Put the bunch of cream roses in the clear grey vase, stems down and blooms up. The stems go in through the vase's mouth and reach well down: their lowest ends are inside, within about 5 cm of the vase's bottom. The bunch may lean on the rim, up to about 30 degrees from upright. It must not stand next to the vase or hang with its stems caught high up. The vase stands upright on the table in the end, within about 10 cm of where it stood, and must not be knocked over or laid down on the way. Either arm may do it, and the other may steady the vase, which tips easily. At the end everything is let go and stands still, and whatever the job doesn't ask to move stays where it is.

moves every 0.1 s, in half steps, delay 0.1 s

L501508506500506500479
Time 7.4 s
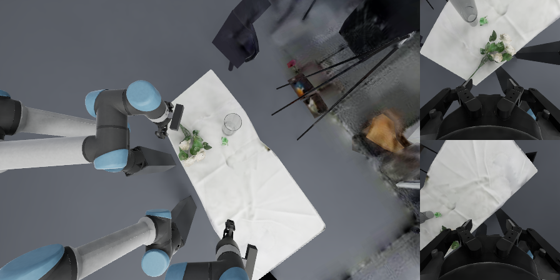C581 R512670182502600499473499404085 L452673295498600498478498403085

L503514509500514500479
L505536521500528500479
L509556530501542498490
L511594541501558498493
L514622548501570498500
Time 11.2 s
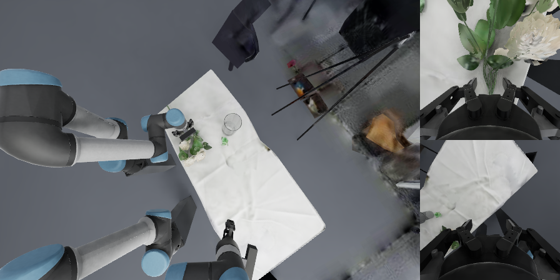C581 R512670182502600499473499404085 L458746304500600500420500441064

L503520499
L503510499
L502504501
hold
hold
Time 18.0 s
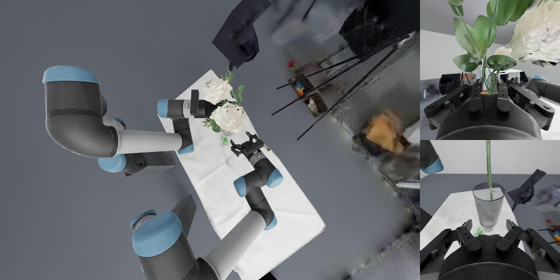C581 R534711291461557572588500547085 L523657305600492496496500400032

R470544548 L494668501
R473540544 L494656501
R477534538 L494634501
R479530532 L494616501
R486522524 L494594501
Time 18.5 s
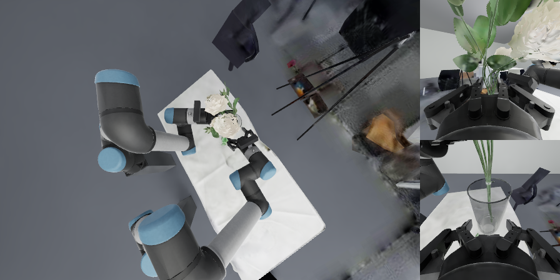C581 R530717297461557572588500547085 L523680305600492496496500400032

R489516519 L496578502
R494512513 L496558502
R496508509 L496546502
R498504506 L496530502
L499518502
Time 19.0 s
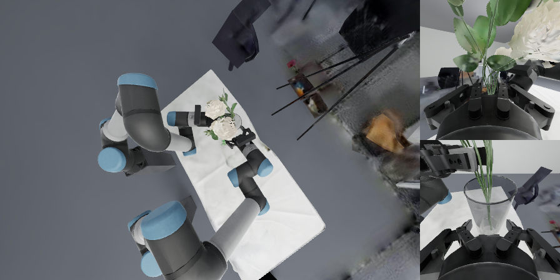C581 R529719299461557572588501547085 L523689305600492496496500400032

L499510502
L499506502
L499504502
hold
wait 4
L499500502501500498540
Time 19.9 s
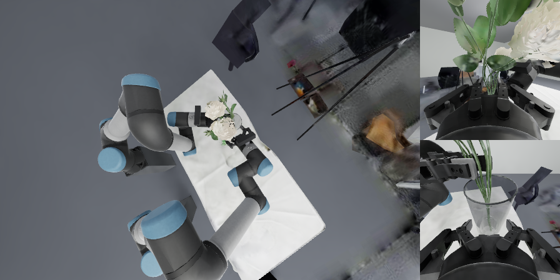C581 R529719300461557572588501547085 L523691305600492496496500400032

L500502500501500498540
L498502499501500498540
L498502499500500500540
L496502499500500500540
L493502500500500500530
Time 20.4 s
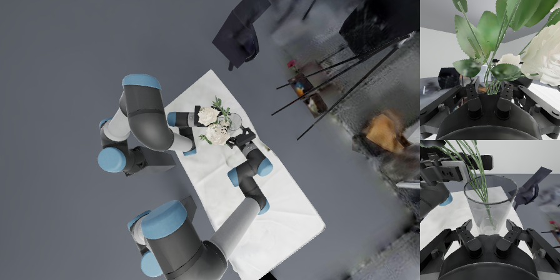C581 R529719300461557572588500547085 L522691306600491496496500400069

L486502500500500500516
L480502501500500500513
L476504500
L476504500
L478512500
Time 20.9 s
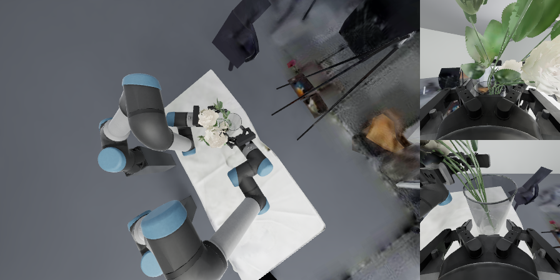C581 R529719300461557572588500547085 L520691306600491496496501400085

L481518499
L483528500
L483538500
L476542500
L466542501
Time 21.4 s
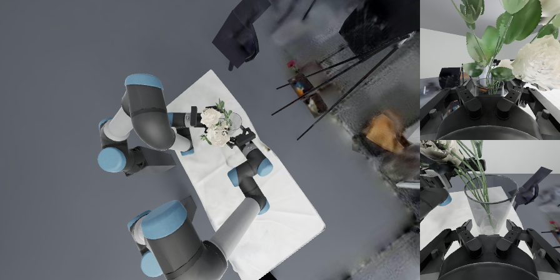C581 R529719300461557572588501547085 L518695306599491496496501400085

R503494492 L446534502499500504500
R508490484 L428526502500500507500
R517476468 L414518502501500510500
R525462452 L404510503501500513500
R531450439 L407506502501498513500
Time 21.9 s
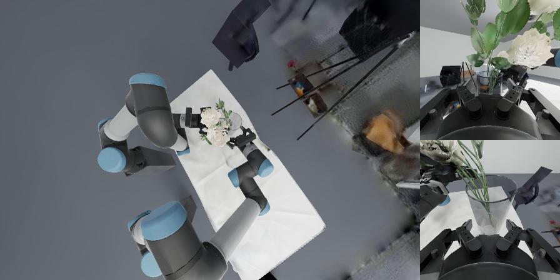C581 R530718298461557572588501547085 L508699306600494496496501400085

R537442431 L413500504501498513500
R534446436 L431498502501498510500
R530454445 L448498501500500507500
R521466461 L468496500
R514478476 L481496499
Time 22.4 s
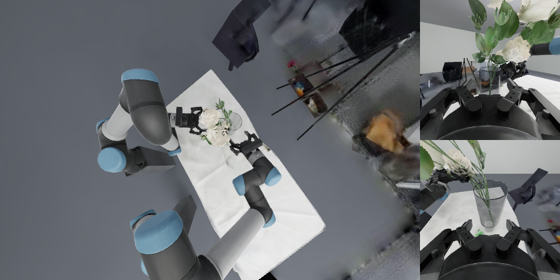C581 R535711289461557572588501547085 L498700307600499496496501400085

R507486486 L490496501
R506490492 L494496498
R503492495 L496496499
R504494498 L498496499
R504496498
